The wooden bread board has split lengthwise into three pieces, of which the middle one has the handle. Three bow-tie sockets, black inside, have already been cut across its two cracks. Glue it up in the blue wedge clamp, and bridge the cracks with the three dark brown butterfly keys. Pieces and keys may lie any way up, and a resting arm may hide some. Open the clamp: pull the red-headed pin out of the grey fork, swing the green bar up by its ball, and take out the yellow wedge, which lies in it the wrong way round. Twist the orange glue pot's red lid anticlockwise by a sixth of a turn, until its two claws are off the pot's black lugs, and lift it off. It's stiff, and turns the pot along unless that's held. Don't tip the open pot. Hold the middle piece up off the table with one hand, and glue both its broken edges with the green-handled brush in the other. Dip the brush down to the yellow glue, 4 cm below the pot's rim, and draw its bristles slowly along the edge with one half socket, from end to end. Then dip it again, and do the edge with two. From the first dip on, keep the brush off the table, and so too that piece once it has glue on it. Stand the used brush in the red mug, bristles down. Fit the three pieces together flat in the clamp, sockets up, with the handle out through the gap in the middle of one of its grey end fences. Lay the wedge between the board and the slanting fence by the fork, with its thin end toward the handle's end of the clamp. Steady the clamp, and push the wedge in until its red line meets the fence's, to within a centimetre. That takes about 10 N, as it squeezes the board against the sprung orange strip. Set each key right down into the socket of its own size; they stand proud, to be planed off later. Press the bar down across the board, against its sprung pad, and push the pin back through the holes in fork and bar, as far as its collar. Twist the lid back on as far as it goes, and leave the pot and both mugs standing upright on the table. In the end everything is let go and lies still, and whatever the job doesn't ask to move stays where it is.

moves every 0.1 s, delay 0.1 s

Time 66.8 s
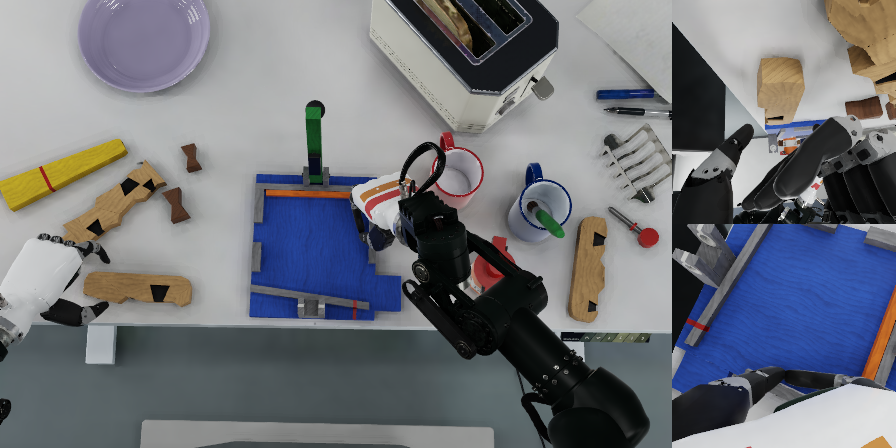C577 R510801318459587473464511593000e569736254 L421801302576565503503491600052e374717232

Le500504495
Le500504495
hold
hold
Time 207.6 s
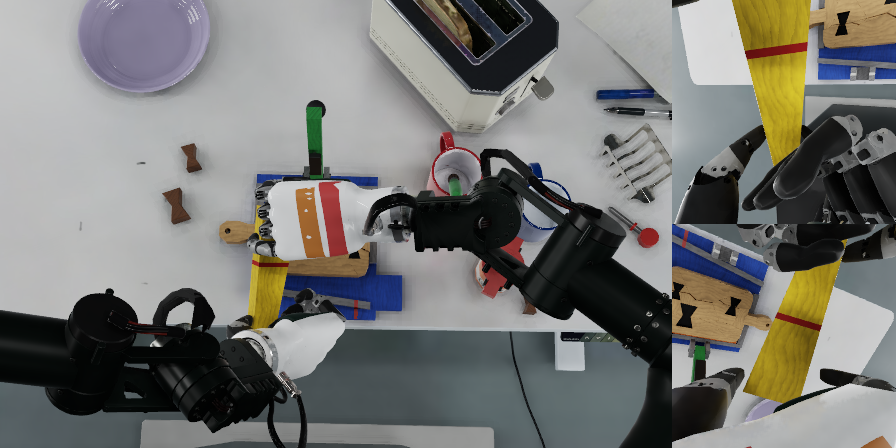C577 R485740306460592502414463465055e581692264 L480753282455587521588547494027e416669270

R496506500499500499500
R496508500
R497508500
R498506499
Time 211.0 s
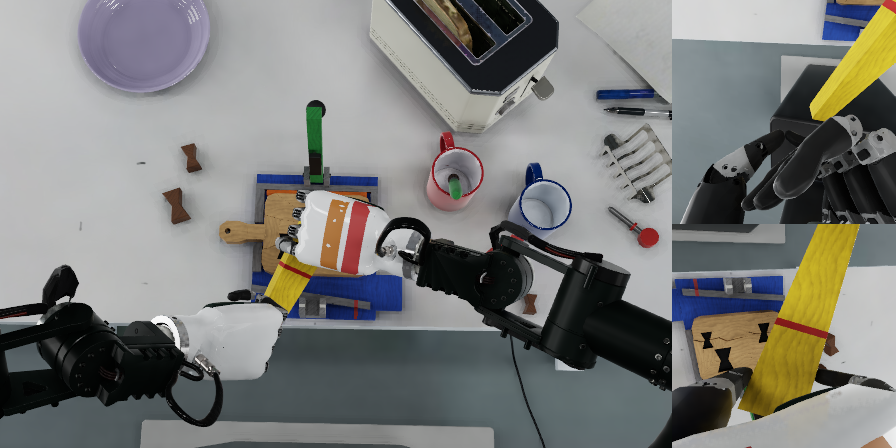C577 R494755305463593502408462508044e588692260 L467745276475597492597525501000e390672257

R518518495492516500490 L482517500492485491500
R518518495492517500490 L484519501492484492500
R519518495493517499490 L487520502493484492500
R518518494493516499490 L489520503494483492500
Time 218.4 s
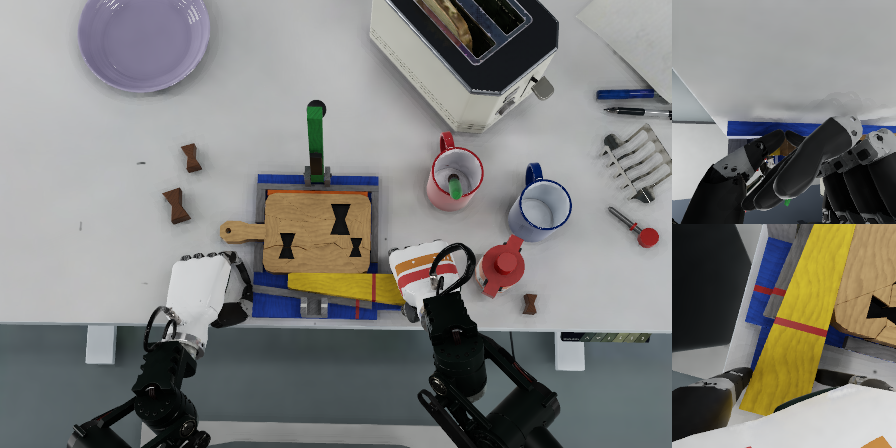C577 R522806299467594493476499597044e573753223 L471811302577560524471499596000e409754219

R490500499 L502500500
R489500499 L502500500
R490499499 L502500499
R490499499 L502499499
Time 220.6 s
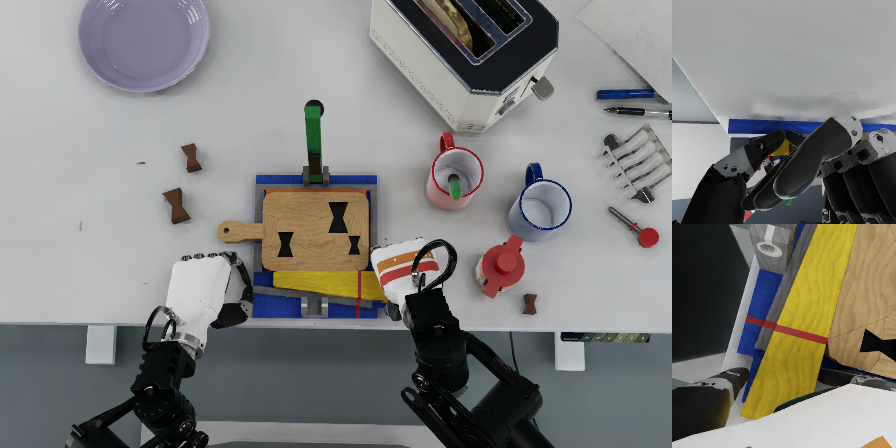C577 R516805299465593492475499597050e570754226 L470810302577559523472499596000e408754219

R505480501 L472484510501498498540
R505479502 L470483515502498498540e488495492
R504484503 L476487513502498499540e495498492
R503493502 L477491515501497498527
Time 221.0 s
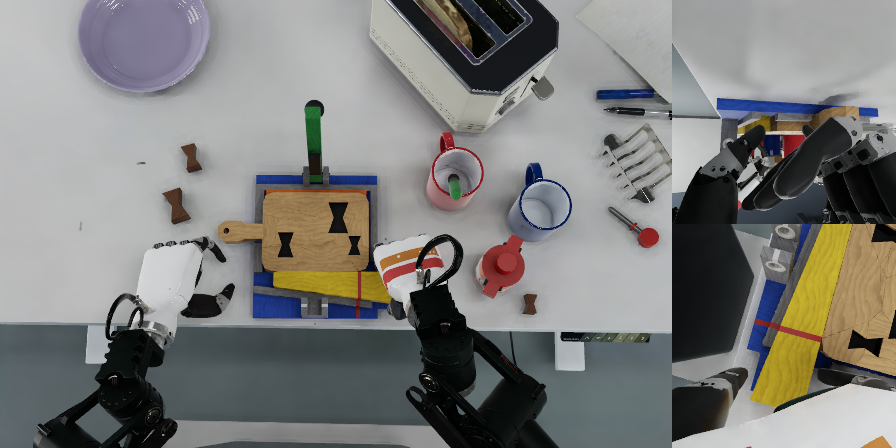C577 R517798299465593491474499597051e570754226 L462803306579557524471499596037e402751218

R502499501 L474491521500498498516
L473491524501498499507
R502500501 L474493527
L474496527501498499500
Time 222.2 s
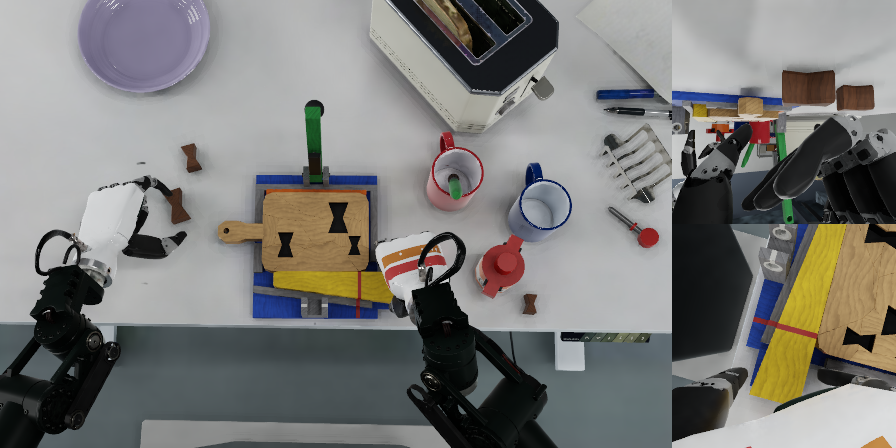C577 R518797300465593492475499597051e569754226 L444800326581552527468500595055e400748228

L493499507
L493499507501499499500
L492500508
L492499508
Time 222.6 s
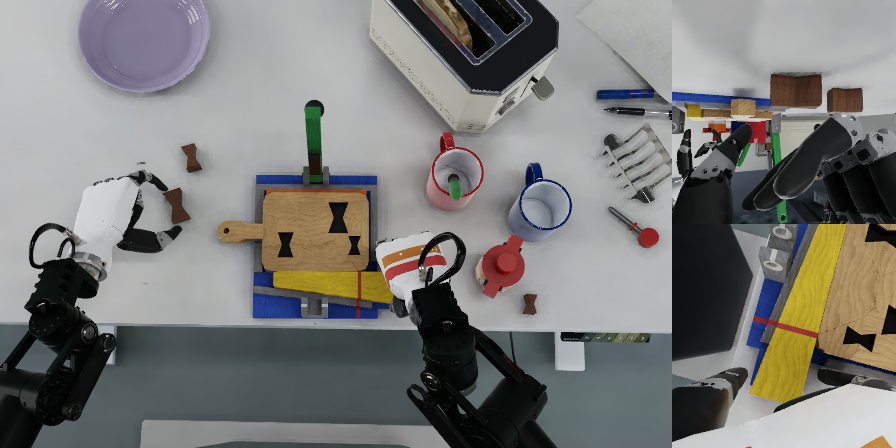C577 R518797300465593492475499597051e569754226 L442800328581551528467501595055e400748229

L494498506
L496498504
L496499502
L497499502
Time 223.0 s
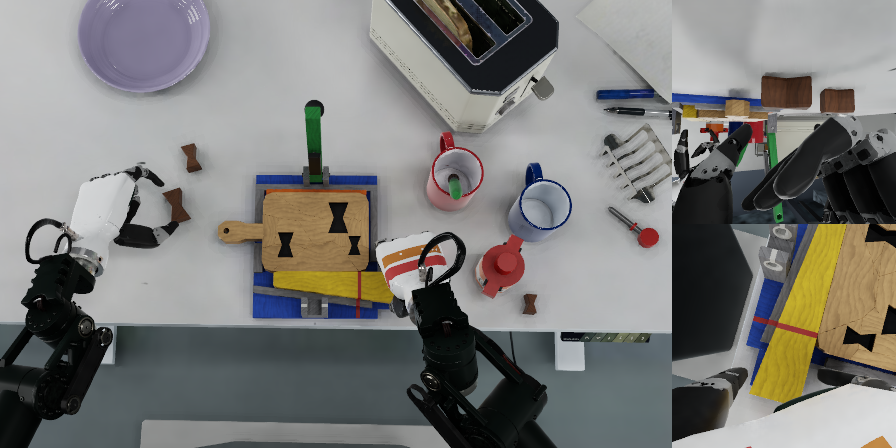C577 R518797300465593492475499597051e569754226 L441800329581551528467501594055e400748230

L497499502
L497498502
L497499502
L498499501
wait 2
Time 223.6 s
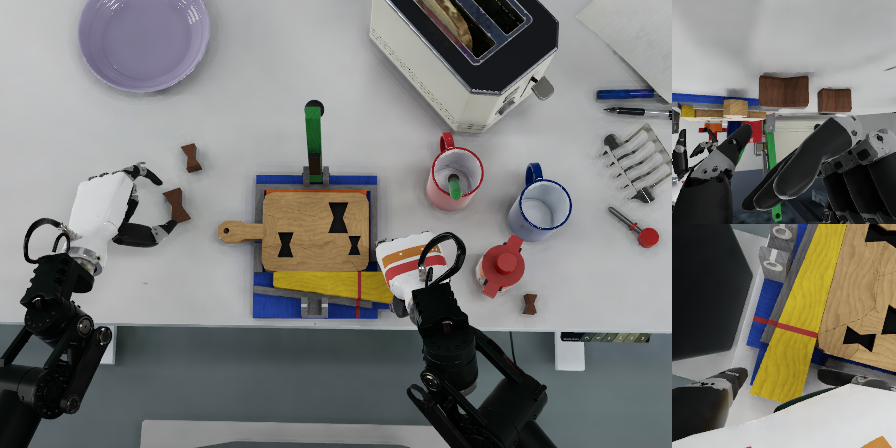C577 R518797300465593492475499597052e569754226 L440800330581551529466500594055e400748231

hold
L501505500
L503510501
L505512500
L505510500499501500500
L504509500
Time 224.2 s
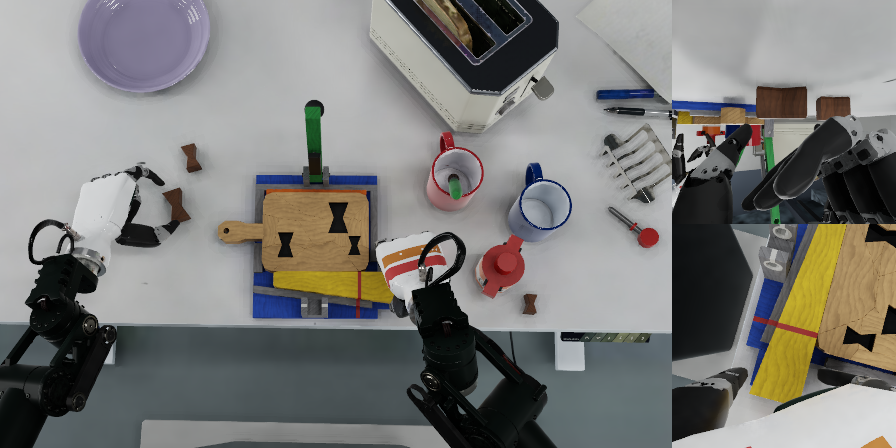C577 R518797300465593492475499597052e569754226 L441803330581551529466500594055e402748231

L504508500
L504507500
L504507500
L504507500
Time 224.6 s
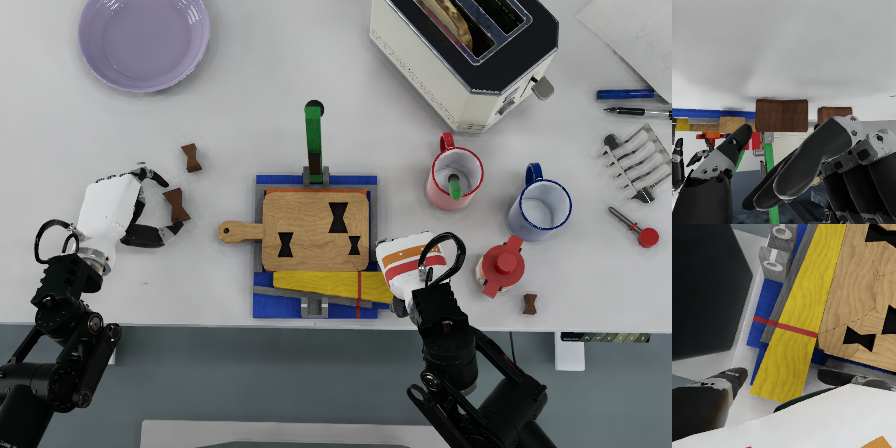C577 R518797300465593492475499597052e569754226 L442806331581551529466501594055e403749232

L503505499500501500460
L502502499500501500460
L501501499500501500462
L501501499500501500462
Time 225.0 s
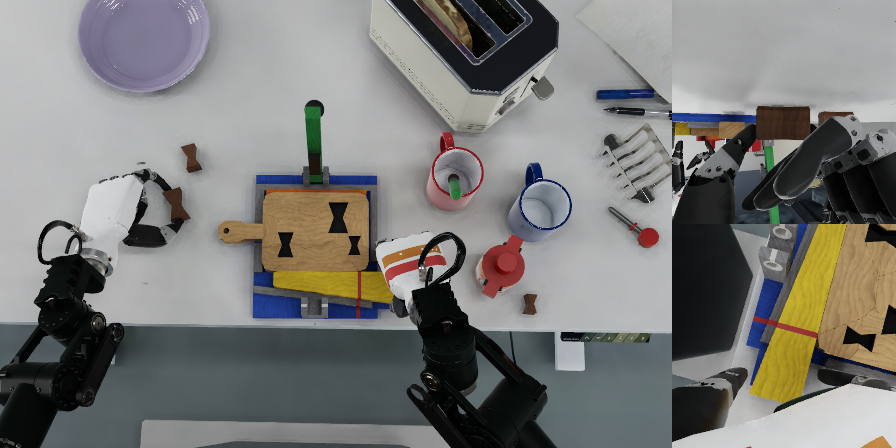C577 R518797300465593492475499597052e569754226 L442807331581551528467501594042e404749233

L501501500500501500462
hold
hold
hold
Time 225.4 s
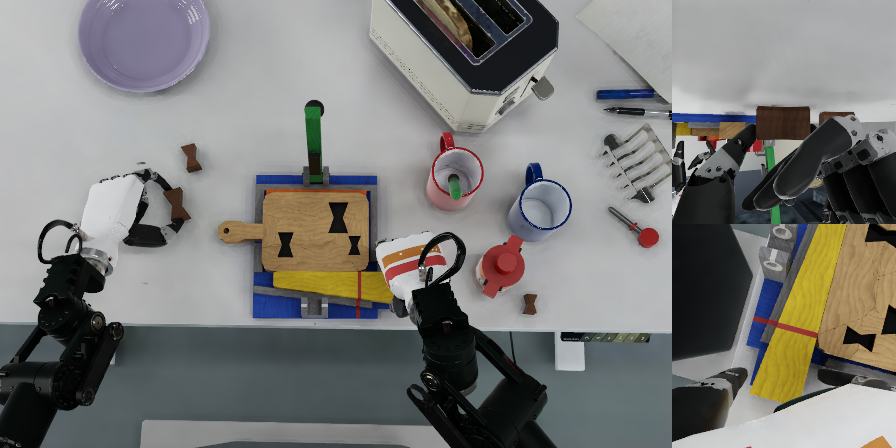C577 R518797300465593492475499597052e569754226 L442807331582551528467501595042e404749233

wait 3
L500497499
L500494499
L502485499
L503479499
L512475498500502500490
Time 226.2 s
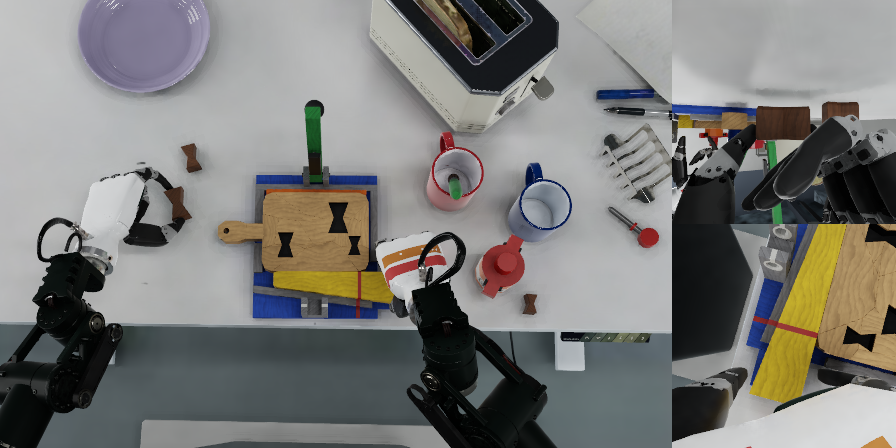C577 R518797300465593492475499597052e569754226 L443803330582551527468501595042e403749232

L520475495500504500490
L528481493501505499490
L532490491500505499490
L531495492500505500490
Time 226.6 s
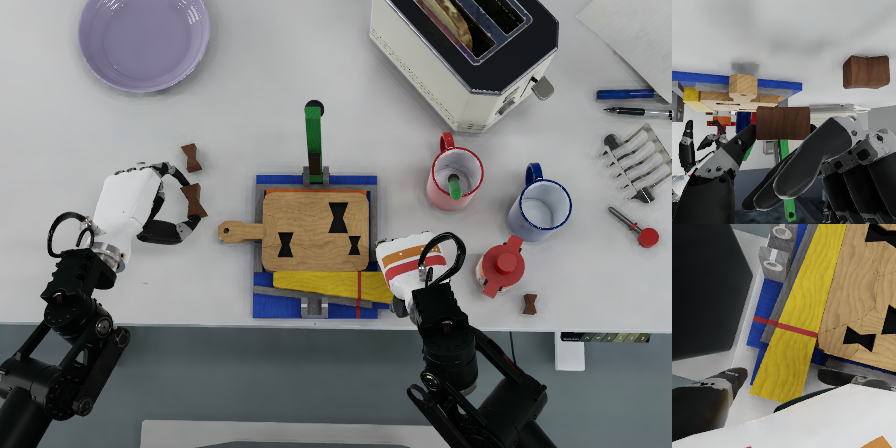C577 R518797300465593492475499597052e569754226 L452795328583551523473501596042e402748232

L531495493500505500490
L534496493500505500490
L535496493501505500490
L535497492500504500490
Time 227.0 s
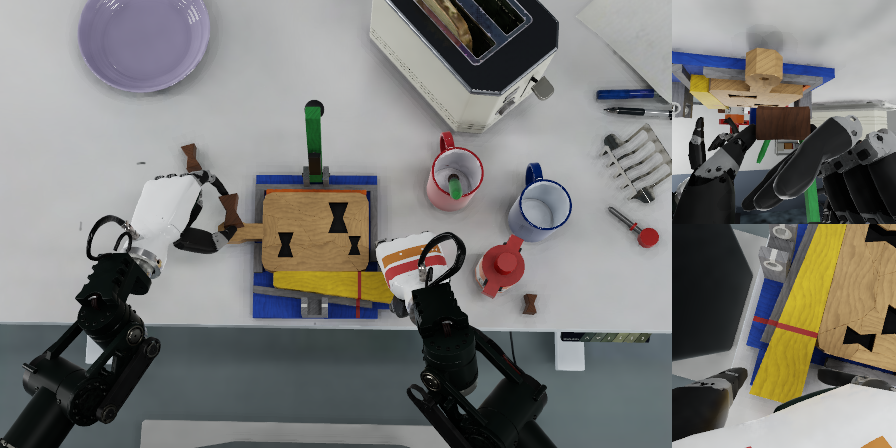C577 R518797300465593492475499597052e569754226 L465794325584551517480501598042e406750233

L534497493500504499490
L532497493501504499490
L519499496
L516499497500502500490
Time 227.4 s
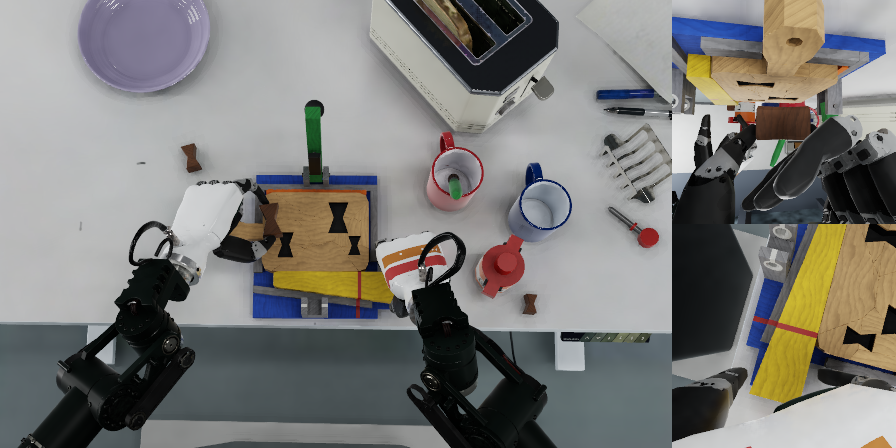C577 R518797300465593492475499597052e569754226 L478793321585550513485501599042e411751234

L516499498e504498508
L516499497500502500490e503498508
L512499497
L510499498500501500490
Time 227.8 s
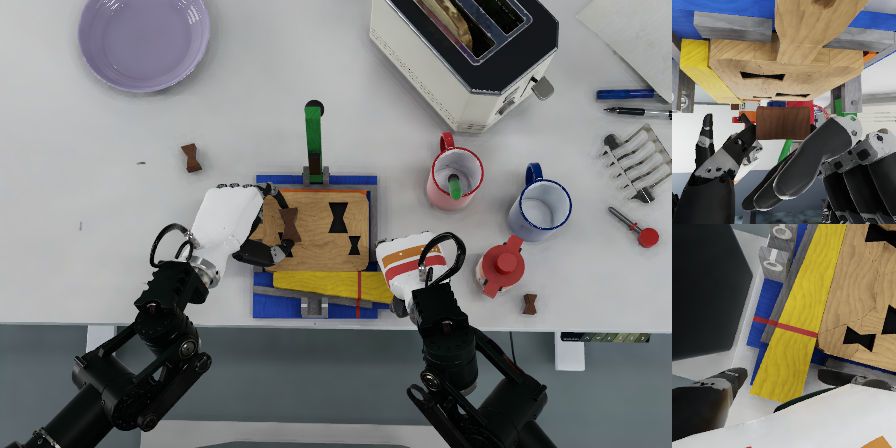C577 R518797300465593492475499597052e569754226 L484793320586551510488501599042e413751236

L508499499
L506499500
L506499499500501500490
L507499499
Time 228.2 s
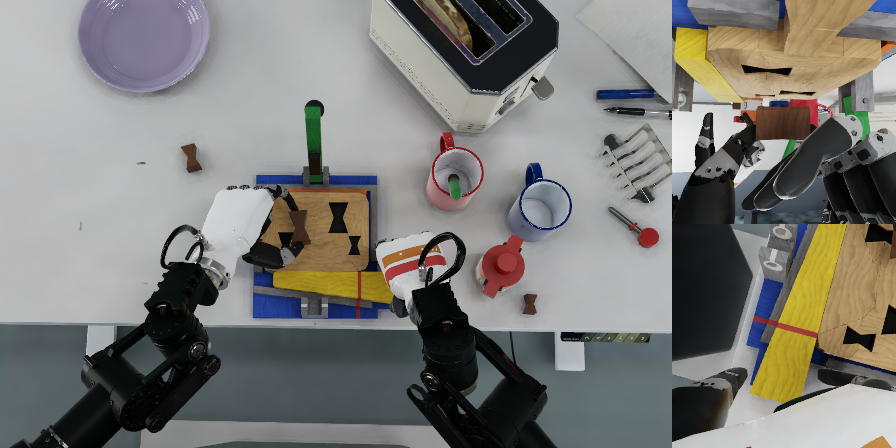C577 R518797300465593492475499597052e569754226 L487793319586551509489501599042e414752237

L507500499
L505500499500501500490e498497506
L502499500e496496506
L499499502
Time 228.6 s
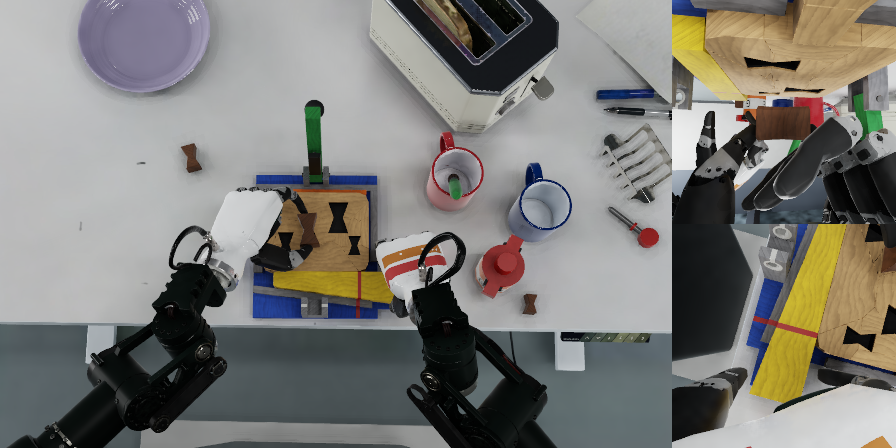C577 R518797300465593492475499597052e569754226 L490793318586550508490501600042e415751238

hold
hold
hold
L499504500499500498490
L499508500498500496490
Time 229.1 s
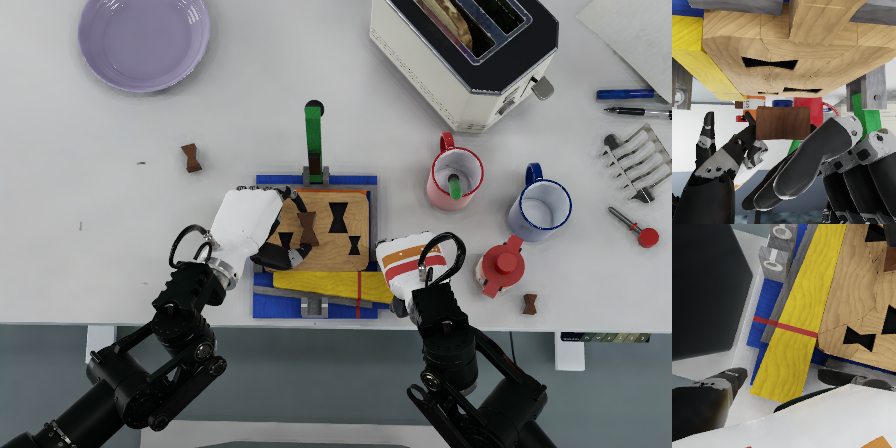C577 R518797300465593492475499597052e569754226 L490793318586550508491501600042e415751239

L498507500498499498490
L499506500498499499490
L500506500498500498490
L499507500
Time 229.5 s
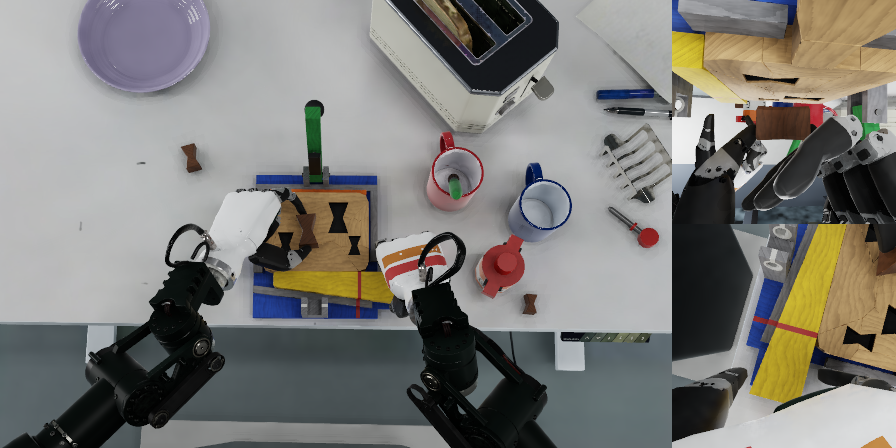C577 R518797300465593492475499597052e569754226 L490796318588548506490504599042e415751239

L499507500499499498490e497497505
L500505500e496496506
L500504500
L501504500
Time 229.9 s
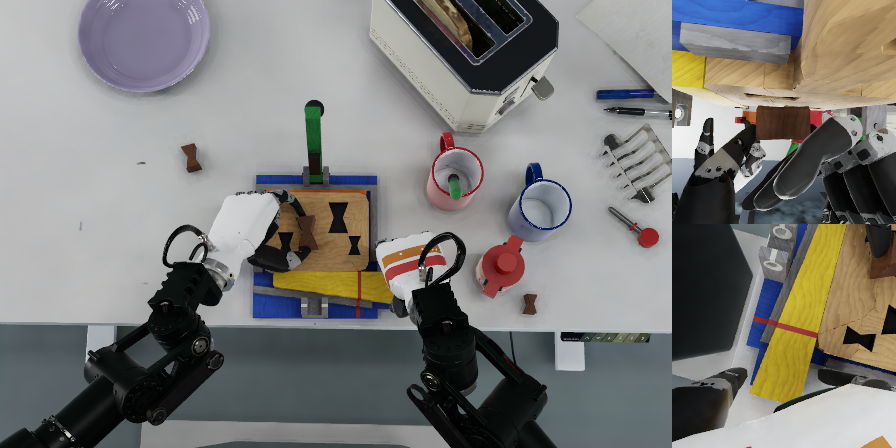C577 R518797300465593492475499597052e569754226 L489798318589546507489506599042e414750240

L501503500500501500522
L501501500500501500522
L500501499499500500518
L501500499500500500506
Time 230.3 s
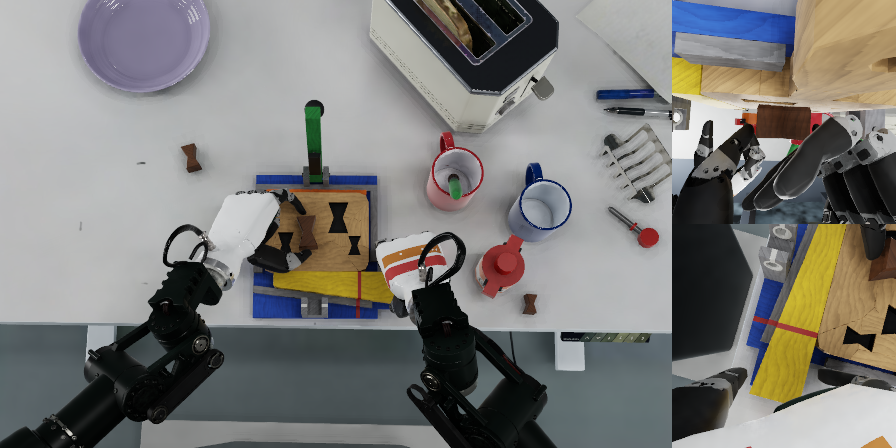C577 R518797300465593492475499597052e569754226 L489799319589546506490506599052e414750240

hold
hold
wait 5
R498499502500500502507 L498497500
R497499504499500504507 L497493500
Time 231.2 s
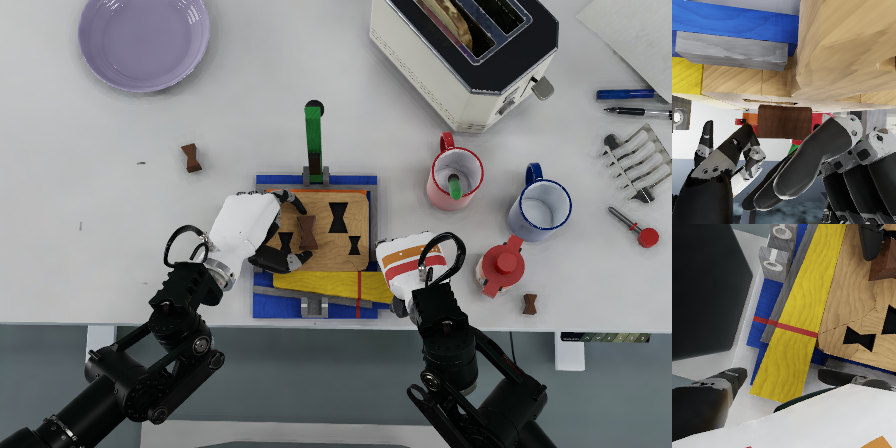C577 R518797300464593492475499597053e569754226 L490799318589546506490506599053e414750240

R494497509498501508505 L490489503
R491496514498502512500 L485486506
R486495518498504514500 L476488513500497502496
R482494521497504515500 L471491518501496503500
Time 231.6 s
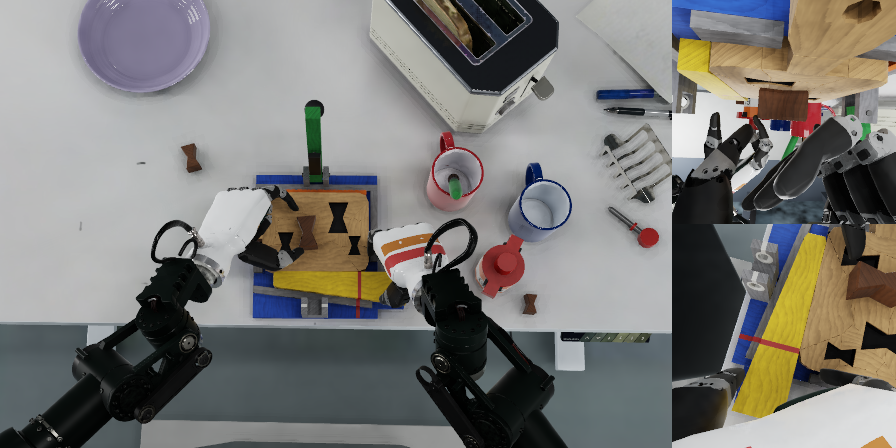C577 R514796304451587490477498597055e569754228 L486795319588546506490506599053e411749240

R487495513498502510500 L481494513501498502500
R487495513499503508500 L481499514500498502500
R479494515498504511500e493497513 L474502519500497503500
R477493516498504511500e493496515 L469503521501496503500
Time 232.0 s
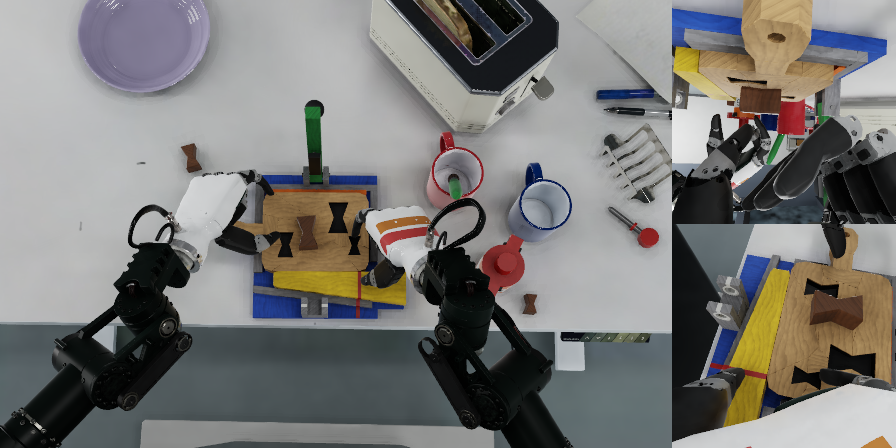C577 R507794310437577490482498598055e566753231 L477794325587549510486505599053e408747242

R480494515498504508500 L471504520501496503500
R479494514498504508500 L469504522501496503500
R479494514498503508500 L470503522501496503500
R484495510499502506500 L470503522501496503500
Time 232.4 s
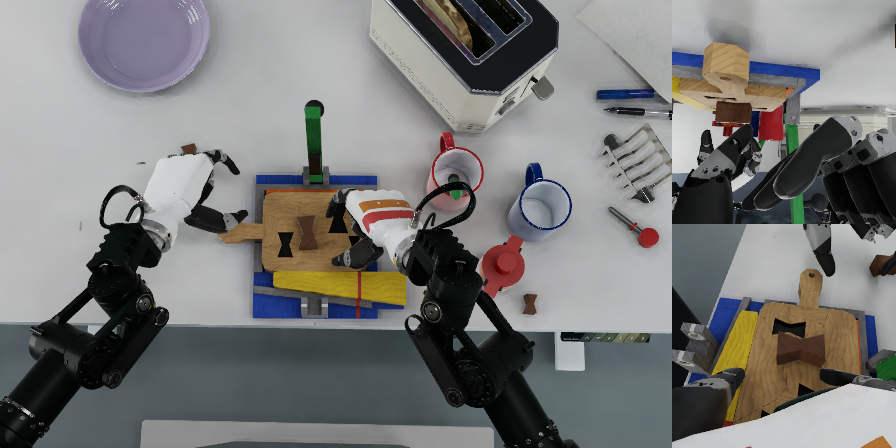C577 R499792316427568492488499599055e562752236 L465796333584553514481504598053e406745244

R489496507500502504500e502495509 L471503521501497503500
R492497504499502503500e506494510 L472503520501496503500
R498500504 L482501513501497502500
R500499502 L485500511
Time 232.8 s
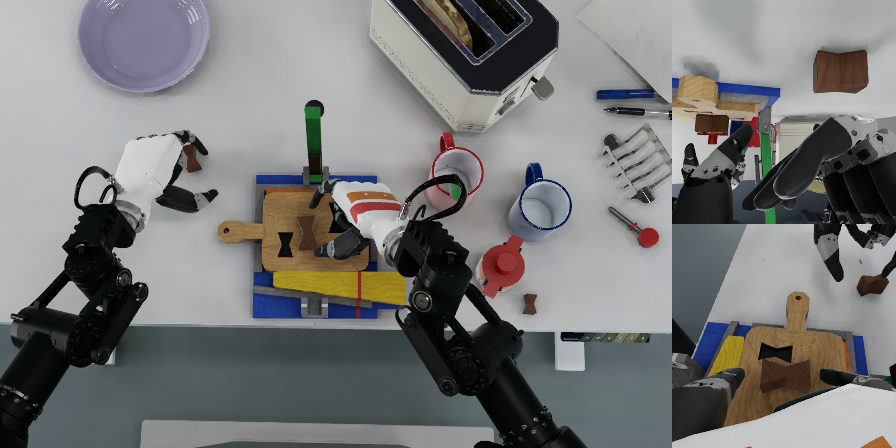C577 R494791318423563493490500600055e561751239 L455798340581556518477502597053e406742248

L485500512501498501500
L484500511500497502500
Re509495506 L489500509
Re511493507 L491500508
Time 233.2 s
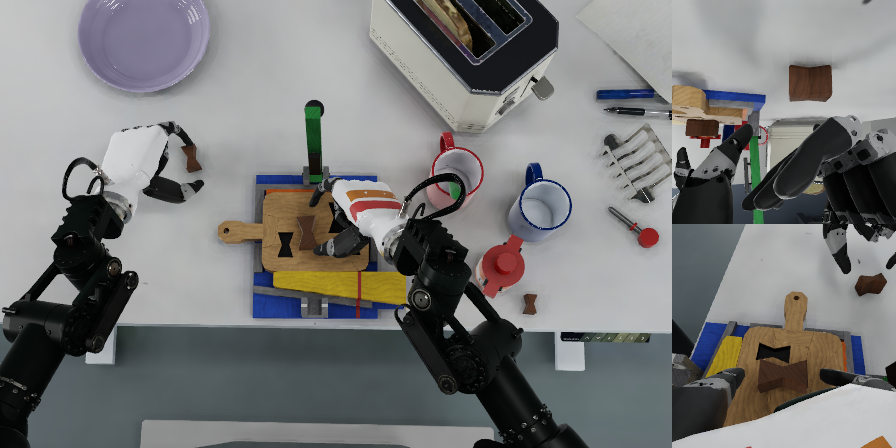C577 R494791318423563493491500600055e561751240 L450799344579557520475501597053e406741249

R502500502 L493499506
L494499505501499500500
L493499505501498501500
L493499506
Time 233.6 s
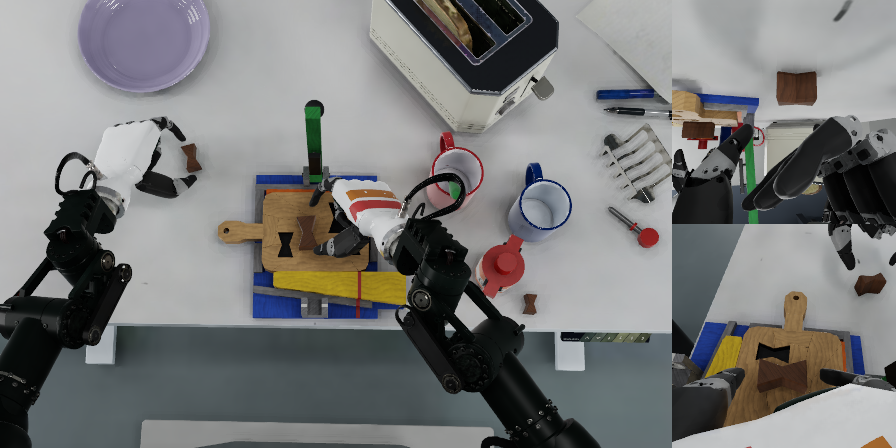C577 R494791319423563493490499600055e563749241 L447799346579558521474501597053e407740251

Re509494506 L493499507
Re509493506 L495499505
R502501501 L498498503
L499498502
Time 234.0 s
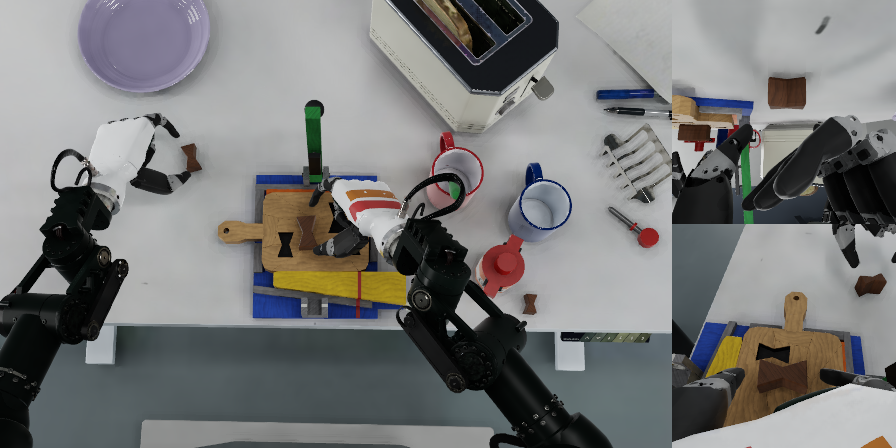C577 R494791319423563493490499600055e565748243 L445800347578558521473500596053e407740252

L499498502
L499498502
L499498502
L499498501
L500499501
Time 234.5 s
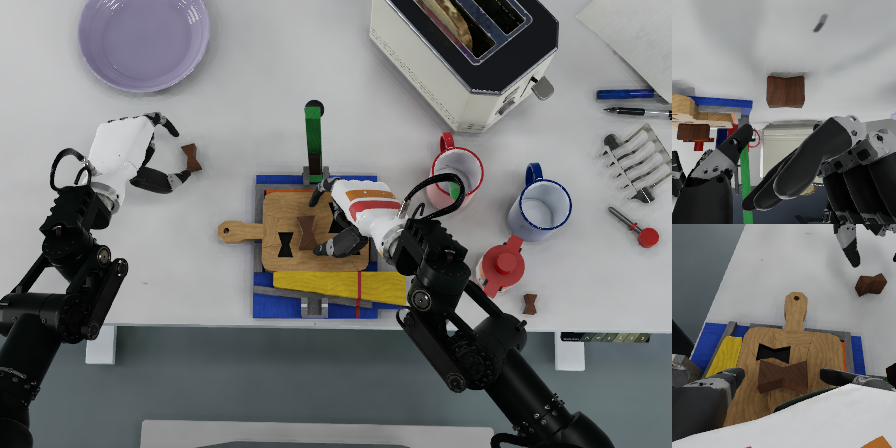C577 R494791319423563493490499600055e565748243 L445800347578558522473500596053e407740252

hold
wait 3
R499505500
R497510500500501500500
R496511499
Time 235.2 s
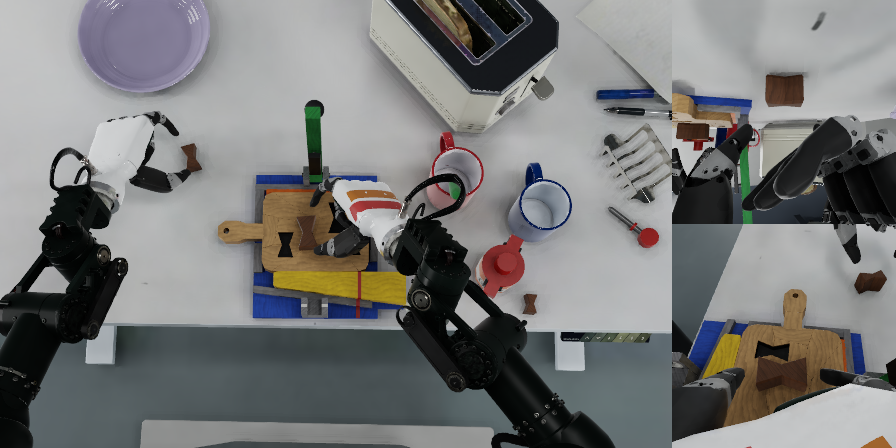C577 R494792319423563494491499600055e565748243 L445799348578558522473500596053e407740252

R496509498500501501500
R497508499
R496508499e503496505
R496507499e504495506
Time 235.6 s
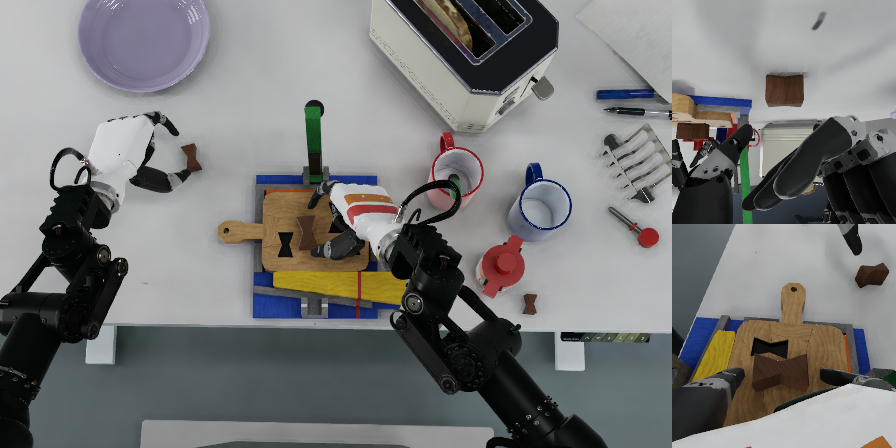C577 R493796319422563495493500600055e564748243 L445799348578558522473500596053e407740252

R499505501
R498505500
R498503499500500500460
R498501499500500500460
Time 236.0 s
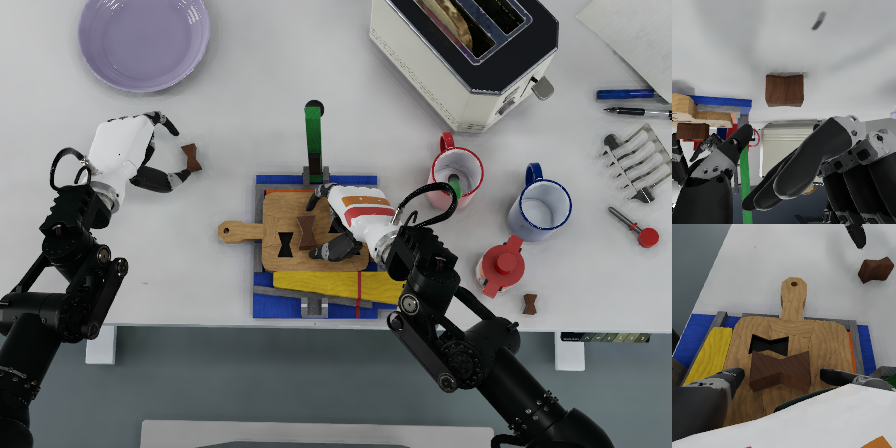C577 R492798319423563495493500600049e564747244 L445799348578558522473500596053e407740252

R498500499500500500463
R498500499500500500463
R499500499500500500463
hold
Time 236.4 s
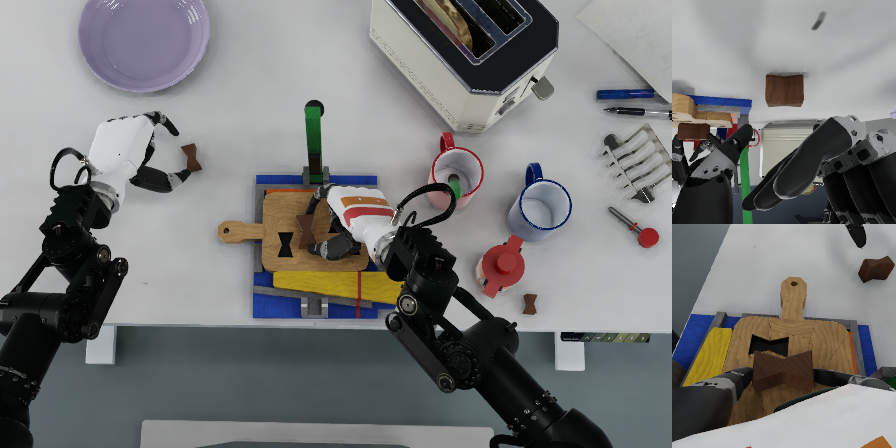C577 R492798319423563495493500600043e564747244 L445799348578558522473500596053e407740252

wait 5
R500496500
R500492500
R506486501500500502490
R512483502501501504490
R517491505501502505490
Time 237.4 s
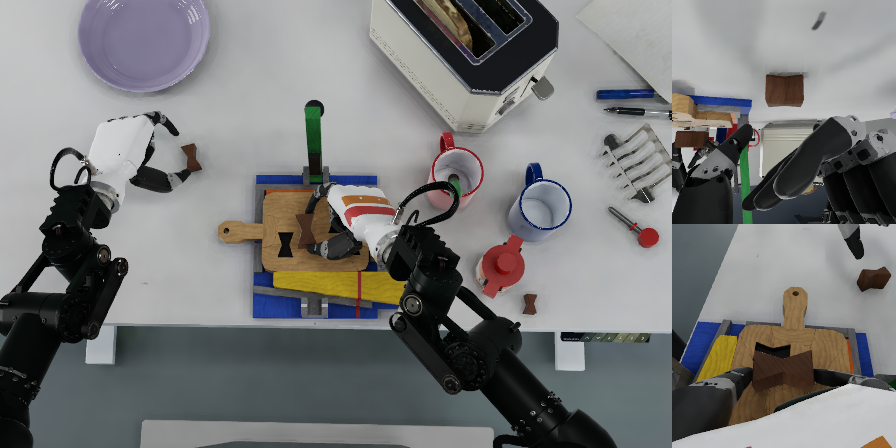C577 R493794319421562495493499600043e566747244 L445799348578558522473500596053e407740252

R516499506500502505490e515494500
R515503507500502504490e513493502
R513502507501501502490
R509501505500501502490
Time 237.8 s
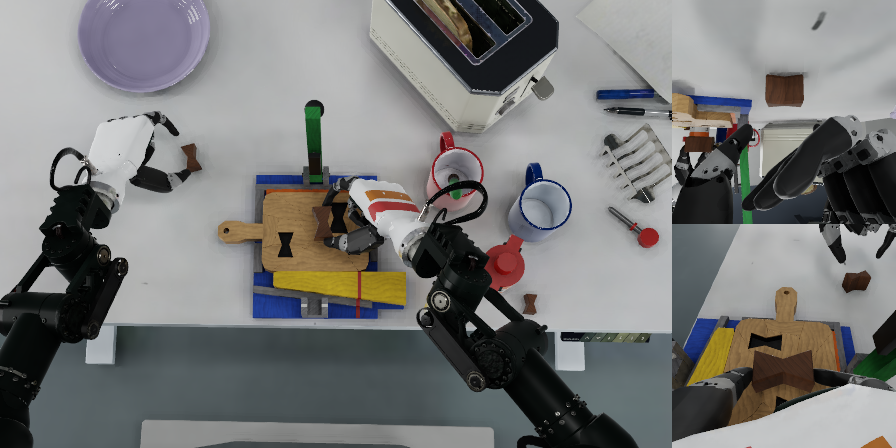C577 R498793321417556498495498600043e571746243 L445799348578558522473500596053e407740252

R507501505
R506503505500500502490
R506502506
R507502506500501501490
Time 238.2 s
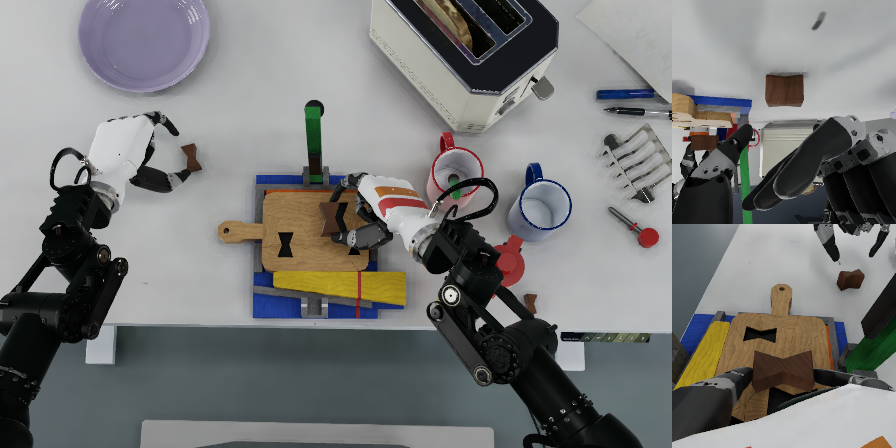C577 R501794322416554498496497600043e572745243 L445799348578558522473500596053e407740252

R505501506
R503501504
R501500502
hold
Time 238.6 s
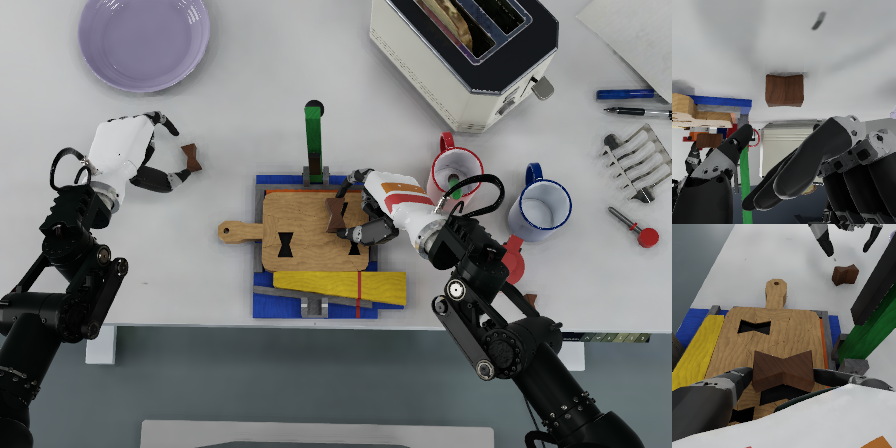C577 R502795324416554498496498600043e572745243 L445799348578558522473500596053e407740252

hold
R501501501500501500490
R501502501500502498490
R501505501500503495490
R500506501500503494490
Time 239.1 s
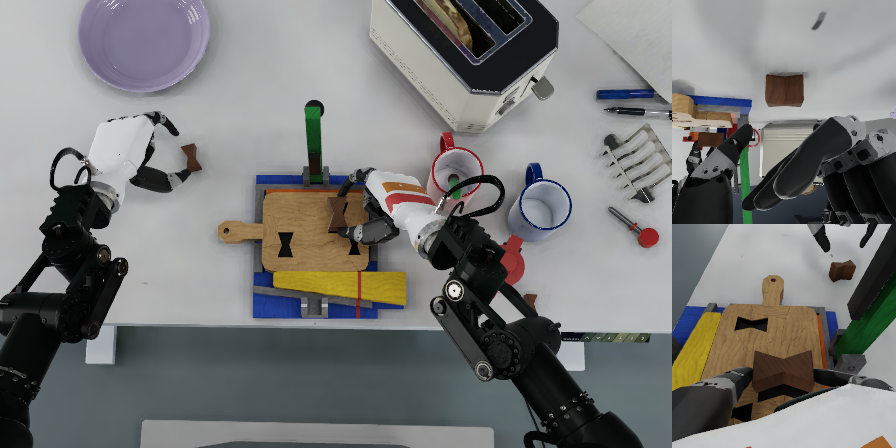C577 R503796324417556500499498600043e572745243 L445799348578558522473500596053e407740252

R499504500500502497490
R499502501500502498490
R501504501500502497490
R500502500
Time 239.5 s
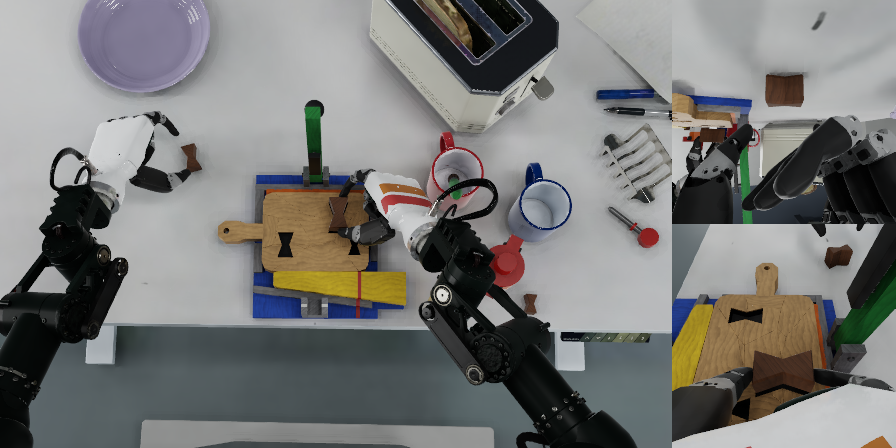C577 R503797325420560503502498600043e570745243 L445799348578558522473500596053e407740252

Re502497503
R499501500e503496503
R501503501
R502504500
